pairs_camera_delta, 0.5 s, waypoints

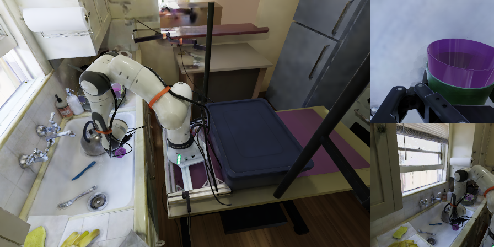R -470 195 1277, 1 66 75, -65 58 -49, 72. Camera 865, 0 -73 -69

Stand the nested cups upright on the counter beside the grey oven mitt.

position x=+6 y=-30 z=-56 rotation rx=-1.9 ry=+2.7 rz=-1.4 grip=-40
